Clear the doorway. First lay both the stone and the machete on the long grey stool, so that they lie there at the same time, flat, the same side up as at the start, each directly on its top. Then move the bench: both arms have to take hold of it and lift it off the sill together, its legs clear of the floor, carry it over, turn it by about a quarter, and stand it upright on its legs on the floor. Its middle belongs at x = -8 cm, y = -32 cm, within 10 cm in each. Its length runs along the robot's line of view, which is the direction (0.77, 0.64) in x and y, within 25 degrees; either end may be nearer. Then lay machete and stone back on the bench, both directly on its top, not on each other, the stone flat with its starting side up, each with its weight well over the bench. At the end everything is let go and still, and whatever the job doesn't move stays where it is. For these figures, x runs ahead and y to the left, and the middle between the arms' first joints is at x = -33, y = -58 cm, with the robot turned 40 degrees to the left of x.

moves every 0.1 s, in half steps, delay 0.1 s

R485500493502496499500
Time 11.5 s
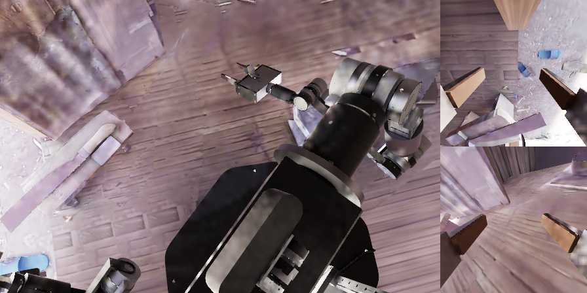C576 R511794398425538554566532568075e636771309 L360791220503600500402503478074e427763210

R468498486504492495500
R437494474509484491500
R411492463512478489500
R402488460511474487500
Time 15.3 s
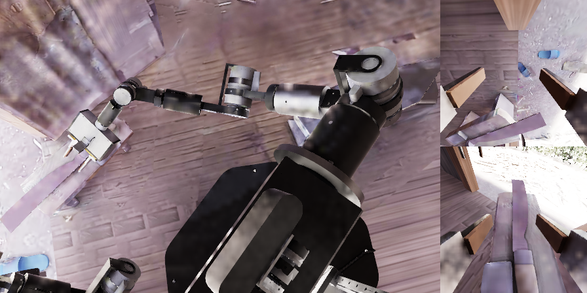C576 R384784308437553444427483566059e516753347 L360791220503600500402503478074e427763210

R473546500500498500500
R476544500
R484536502
R491530501
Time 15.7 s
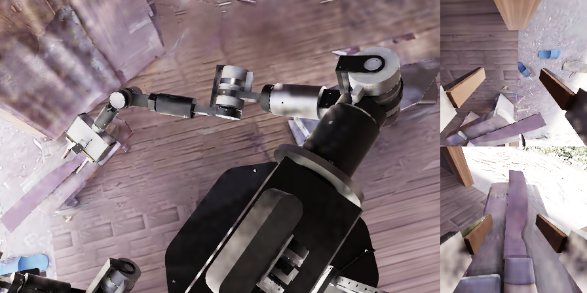C576 R379795309437553443426482565059e510747344 L360791220503600500402503478074e427763210

R496522501
R497514500
R497508500
hold
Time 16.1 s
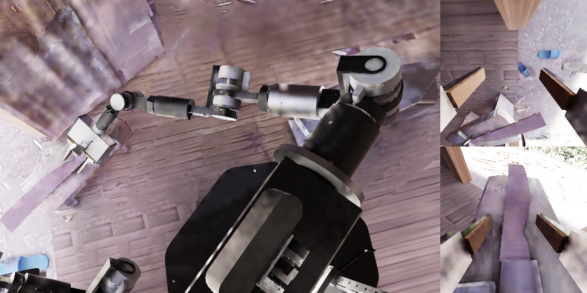C576 R378799309437553443426483566059e508745343 L360791220503600500402503478074e427763210

hold
hold
R500502500
hold
R500504500
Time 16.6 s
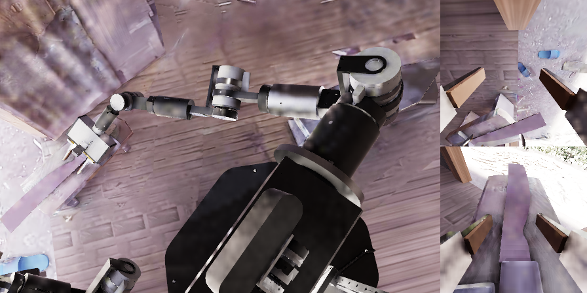C576 R378799309437553443426483565059e507744343 L360791220503600500402503478074e427763210

R500506500
hold
R500504500
R498504501
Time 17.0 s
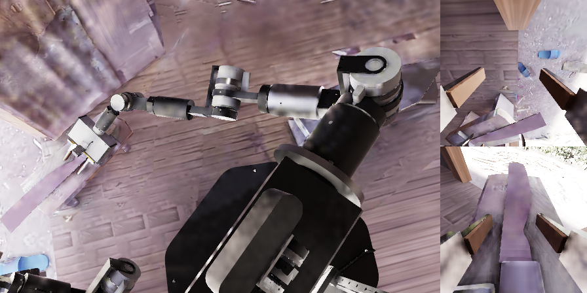C576 R378800309437553443426483565059e507744342 L360791220503600500402503478074e427763210

R498504501
R500504500
R500504500
R500506500
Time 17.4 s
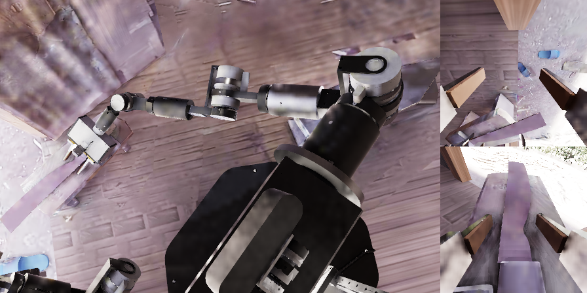C576 R377801309437553443427483566059e507743342 L360791220503600500402503478074e427763210

R500500500
R500500500
hold
hold
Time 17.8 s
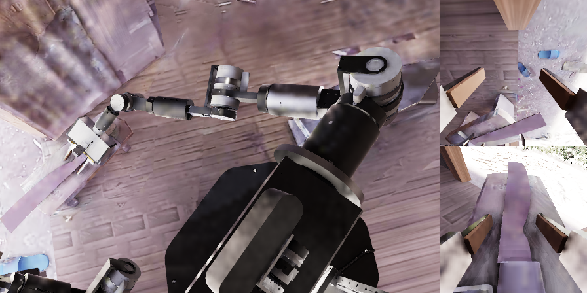C576 R377801309437553443427483566059e507743342 L360791220503600500402503478074e427763210

hold
R500500500
R500498500500500500460
R502498499500500500460
R502500499500500500464
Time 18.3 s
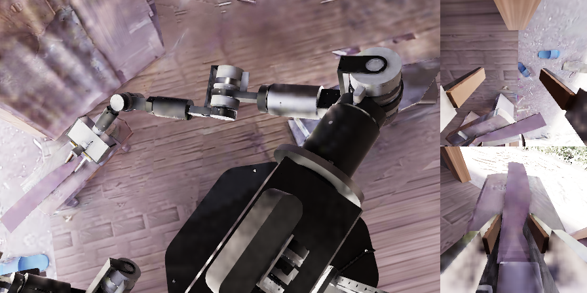C576 R377800309437553443427483566036e506743342 L360791220503600500402503478074e427763210

R500502500500500500467
R500500500500500500467
R500500500500500500467
hold
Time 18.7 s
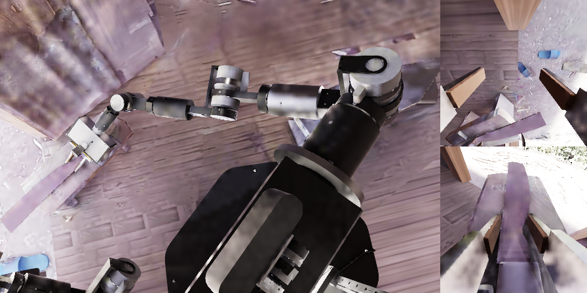C576 R377800309437553443426482565035e507743342 L360791220503600500402503478074e427763210

R503492500
R503482500
R512460506498500501490
R523440511495500504490
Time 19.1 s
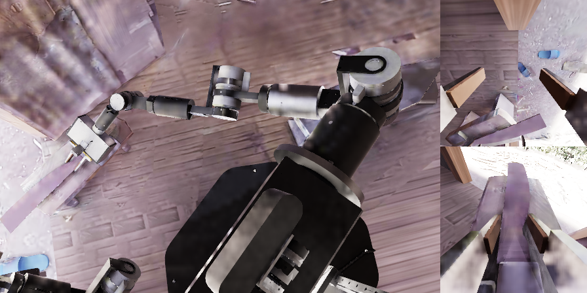C576 R378797309437553443426483565035e509746344 L360791220503600500402503478074e427763210

R546430533492500506490
R566420551489498508490
R580438556490500507490
R588456557494502505490
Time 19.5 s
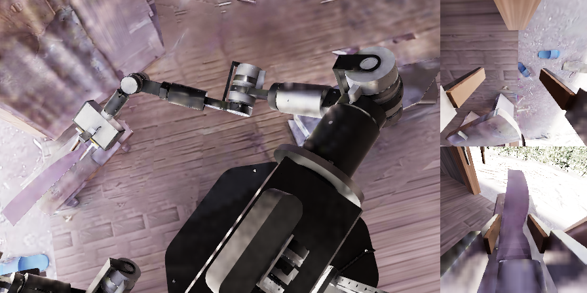C576 R387782315436547439426483565035e519756351 L360791220503600500402503478074e427763210

R597472558495504504490
R602482559496506501490
R608492557497506500490
R610496556497506500490
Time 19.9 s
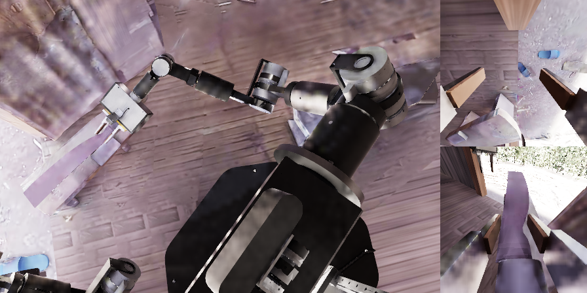C576 R412775329433543439429485568035e540770359 L360791220503600500402503478074e427763210

R611498558497506500490
R611498558497506500490
R611498558496506498490
R611498558498508497490
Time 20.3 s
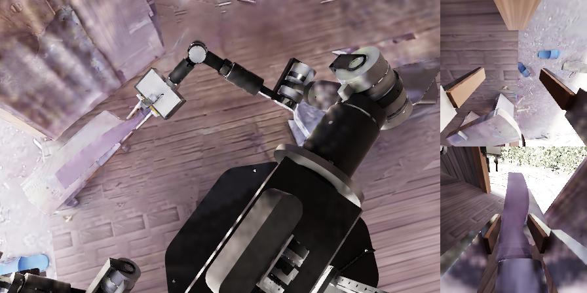C576 R437773341431542441431487571035e562777364 L360791220503600500402503478074e427763210

R611498558499508498490
R611498558497506500490
R610500556497506500490
R611498555499506498490
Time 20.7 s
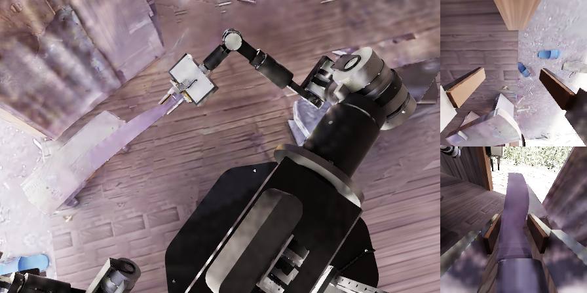C576 R461773354428541444435489575035e585779368 L360791220503600500402503478074e427763210

R613498557498506497490
R611498558497506500490
R611498555497506500490
R614500551498508497490e616468503
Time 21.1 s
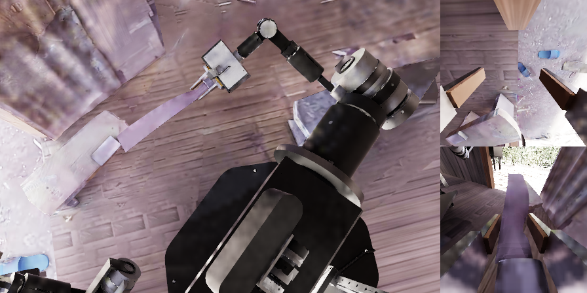C576 R486772366426541446438491578035e608776370 L360791220503600500402503478074e427763210

R614500551499508498490e615462498
R615502550499506498490
R614502546498506497490
R613502544496506498490
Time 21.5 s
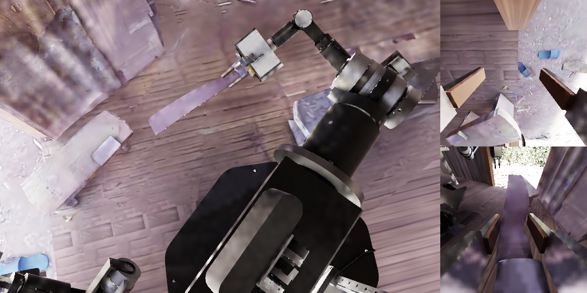C576 R508771376424541449442492581035e630770369 L360791220503600500402503478074e427763210

R615504543497506500490
R617504542499508498490
R616506537498508497490
R616508534498506497490
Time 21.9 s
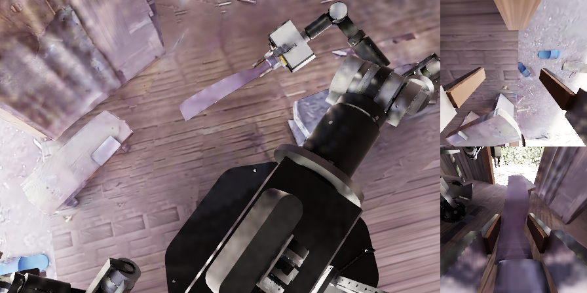C576 R533772386422541452446494584035e650759363 L360791220503600500402503478074e427763210

R617508532499506498490
R617508529499508498490
R619510525498508497490
R621510521498508497490
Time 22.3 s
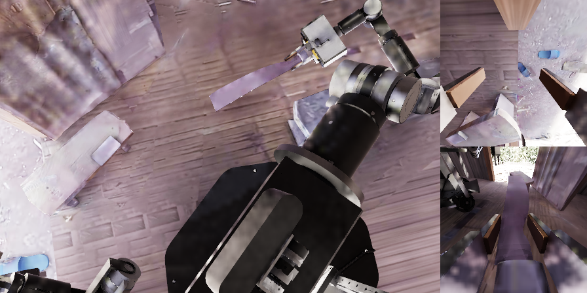C576 R563774393420541456450496587035e664748354 L360791220503600500402503478074e427763210

R621512516499508498490e531470458
R620516512499508498490e525474460
R619516508499510498490
R622516505499508498490
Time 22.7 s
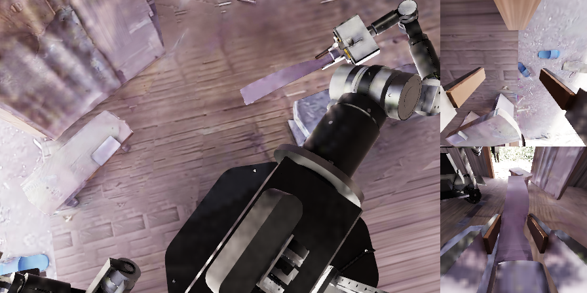C576 R590777396418542460455497589035e671741346 L360791220503600500402503478074e427763210

R624518504499508498490
R622518505499510498490
R621518504499508498490
R618516503499508498490
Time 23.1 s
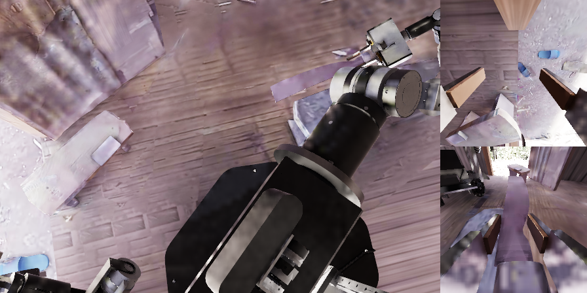C576 R617781397417543465461498592035e676734342 L360791220503600500402503478074e427763210

R587512504499506498490
R555508505
R527502503
R504500502
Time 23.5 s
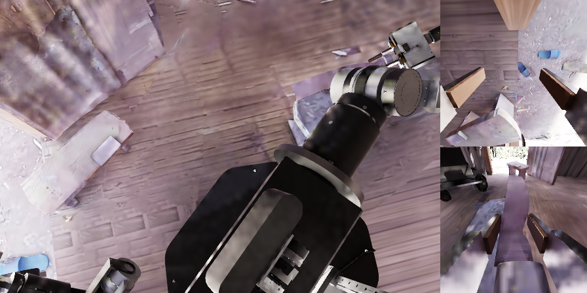C576 R634783398416543467464499593035e678729344 L360791220503600500402503478074e427763210

hold
hold
R505510494
R513522488500502500490
R522542479498504501490
